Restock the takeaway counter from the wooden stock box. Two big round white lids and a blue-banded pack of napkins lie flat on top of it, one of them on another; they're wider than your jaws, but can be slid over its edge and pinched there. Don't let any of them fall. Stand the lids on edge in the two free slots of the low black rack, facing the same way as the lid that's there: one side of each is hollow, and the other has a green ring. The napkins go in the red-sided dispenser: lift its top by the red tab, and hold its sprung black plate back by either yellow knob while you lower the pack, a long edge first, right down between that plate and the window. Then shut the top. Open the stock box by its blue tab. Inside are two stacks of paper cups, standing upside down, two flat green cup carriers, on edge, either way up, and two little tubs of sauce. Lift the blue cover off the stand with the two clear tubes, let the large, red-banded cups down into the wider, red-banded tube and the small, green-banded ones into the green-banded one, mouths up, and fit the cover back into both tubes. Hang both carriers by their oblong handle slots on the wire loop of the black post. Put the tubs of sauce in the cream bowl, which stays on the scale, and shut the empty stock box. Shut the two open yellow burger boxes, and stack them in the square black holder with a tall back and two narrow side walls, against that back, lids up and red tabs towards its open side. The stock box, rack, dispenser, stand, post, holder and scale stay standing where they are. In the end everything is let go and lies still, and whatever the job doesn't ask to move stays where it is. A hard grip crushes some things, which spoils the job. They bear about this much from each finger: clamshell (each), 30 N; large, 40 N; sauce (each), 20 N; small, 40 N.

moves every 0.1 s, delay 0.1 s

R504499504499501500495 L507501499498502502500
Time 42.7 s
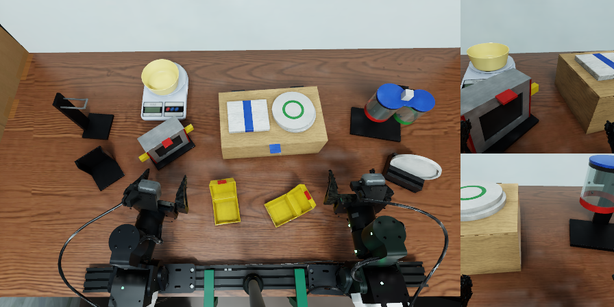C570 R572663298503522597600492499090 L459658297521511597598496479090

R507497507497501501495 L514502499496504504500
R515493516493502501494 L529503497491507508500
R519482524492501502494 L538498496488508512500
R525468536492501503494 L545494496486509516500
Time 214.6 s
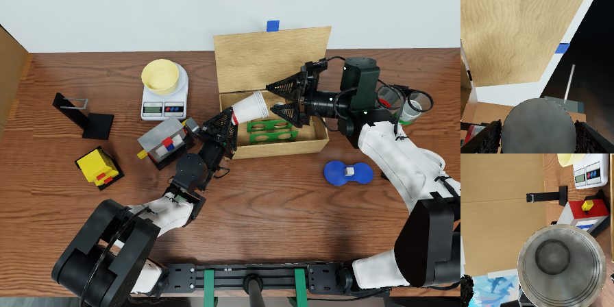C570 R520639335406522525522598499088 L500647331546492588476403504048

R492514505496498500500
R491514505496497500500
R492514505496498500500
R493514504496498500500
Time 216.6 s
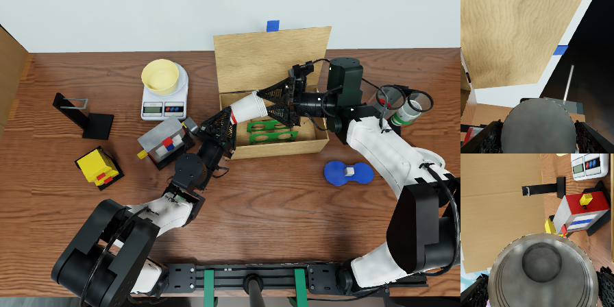C570 R515644335404522519522598496065 L499647331545491589475403503048

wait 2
L500501501500500500524
L500501500500500500524
L500501500500499500514
hold
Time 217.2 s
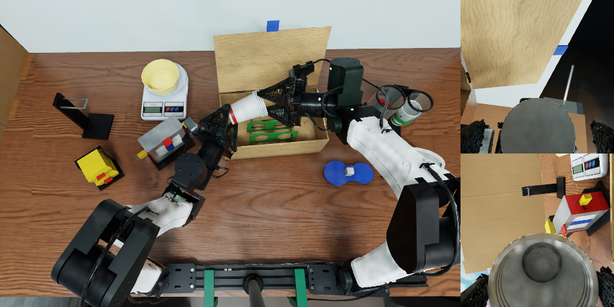C570 R515644335405522520522597496065 L499647331545491589475403503070

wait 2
R503499501500501499500
R505499501
R514496504502503494500 L495502497
R522493505504503490500 L489503494
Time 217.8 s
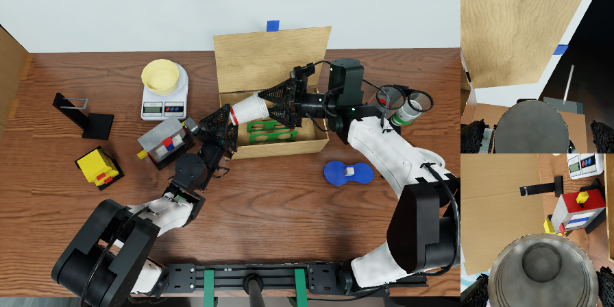C570 R516645335405524519523597491065 L500646331545491589475403503071

R534486510510505484500 L480506486
R544482515515506479500 L472507478
R556480518518506472500 L472504478
R564479520519506466500 L478501481
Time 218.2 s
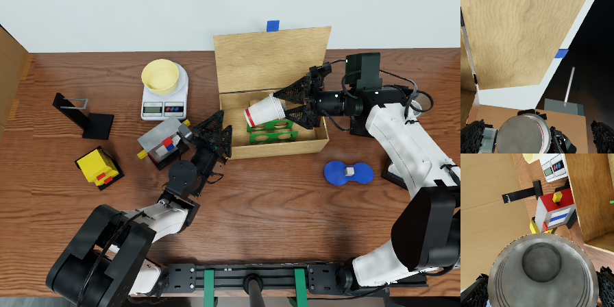C570 R528644335411540521536591481065 L494649327544492590476403503071

R574482522519506461500 L488501487
R581489523516506457500 L493501491
R586495522513507454500 L496501493
R588497521510508453500 L496500494
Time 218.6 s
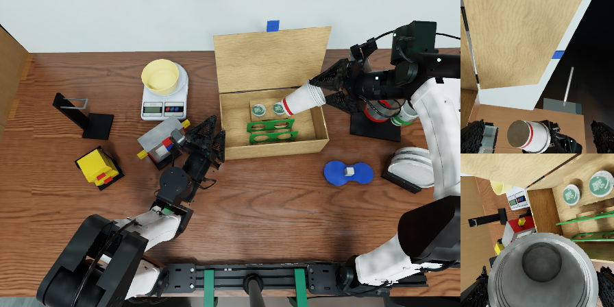C570 R551636339431564533564576486065 L491649325544492589476403503071

R590495519508509453500 L495500495
R592494518506510453500 L495500495
R594493516504511453500 L497500496
R594492513502511453500 L499500497
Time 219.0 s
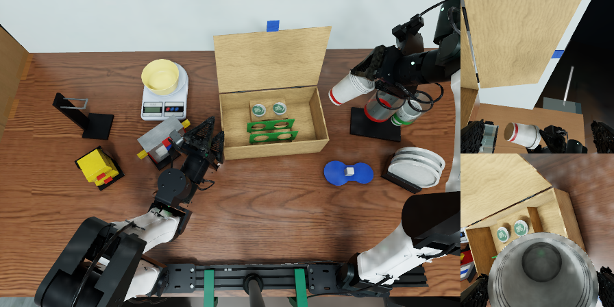C570 R577633344467583545588544483065 L490649324545492589476403503071

R582498510501510459500
R570504507500509465500
R546509504499506476500
R528516500497504485500
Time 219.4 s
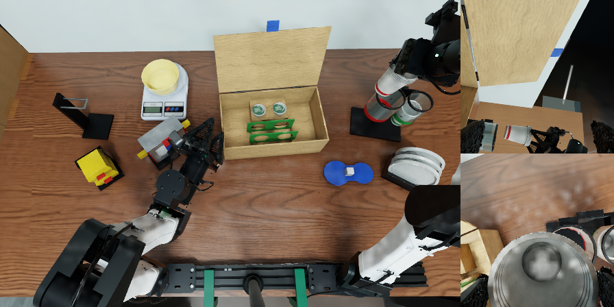C570 R600631349503586550596511476065 L490648323545491589475403503071

R514515497496503491500
R509506497498502494500
R507499498500502495500
R506498498501502495500
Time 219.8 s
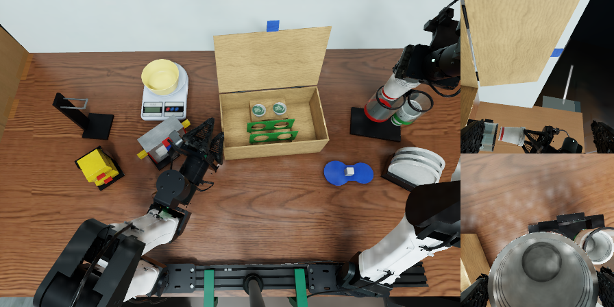C570 R603635349509588547597504475065 L490649323545491589475403503071

R506498498501502495500
R506497497500502496500
R504492497501501496500
R502491498502500497500
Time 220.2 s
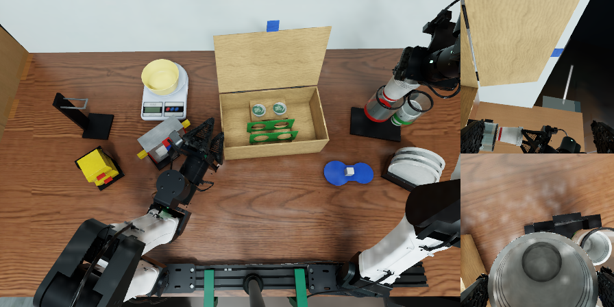C570 R605637349511588546596502474065 L490649323545491589475403503071

R501491499
R500493499
R499496500
hold
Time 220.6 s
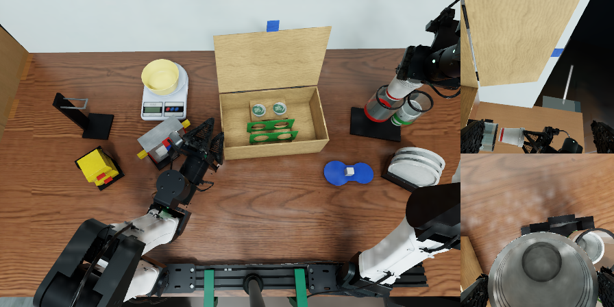C570 R605635348513587548596500473065 L490649323545491589475403503071

hold
R499502500
R499502500
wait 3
R499503500
R499506500
R499511498
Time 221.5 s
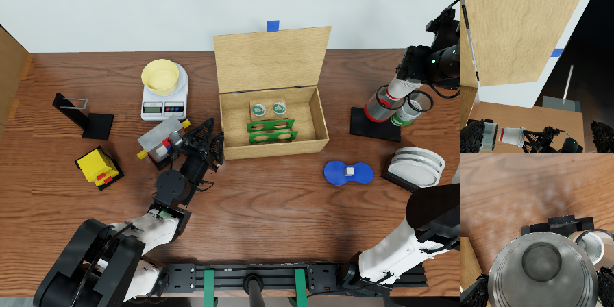C570 R605636348513587548596500473065 L490649323545491589475403503071

R499512496
R498516496
R498519497
R499521497
